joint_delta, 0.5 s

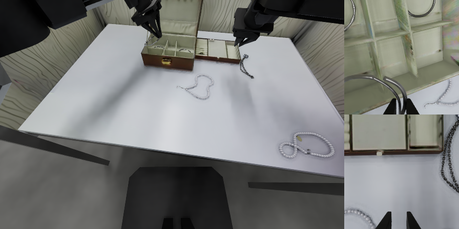R joints -94 37 94 -101 -101 -74 58, 642 -212 136, 41 -8 -91, -19 -98 0, 13. L joints 90 -18 -91 51 117 13 -77, 723 76 126, -3 -44 -90, -28 -86 43, 9. Torso joints 160. Base. Camera 218 25 361, 50 0 -86, 0 -100 0

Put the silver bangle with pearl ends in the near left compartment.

R500500500500500500500499 L497527506457500475494491
